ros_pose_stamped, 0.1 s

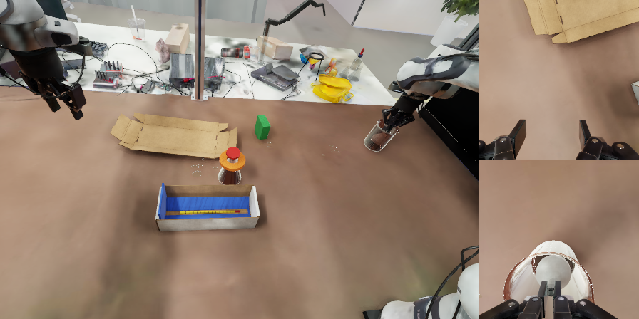R 680 -784 111, 0 0 -100, -26 -97 1, 11. L 515 341 281, 0 0 -100, -41 -91 0, 64. Camera 3 2 717, 63 -16 -76, -9 -99 13
right_pose: {position: {x: 0.6803, y: -0.7838, z: 0.1111}, orientation: {x: 0.991, y: -0.131, z: -0.001, w: 0.003}}
right_gripper: {position: 0.0106}
left_pose: {position: {x: 0.5155, y: 0.3407, z: 0.2806}, orientation: {x: -0.978, y: 0.210, z: 0.002, w: 0.001}}
left_gripper: {position: 0.0640}

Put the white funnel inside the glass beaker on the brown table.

right_pose: {position: {x: 0.6839, y: -0.7823, z: 0.0983}, orientation: {x: 0.992, y: -0.123, z: 0.011, w: 0.003}}
right_gripper: {position: 0.0001}
left_pose: {position: {x: 0.5155, y: 0.3407, z: 0.2806}, orientation: {x: -0.978, y: 0.209, z: 0.002, w: 0.002}}
left_gripper: {position: 0.0645}
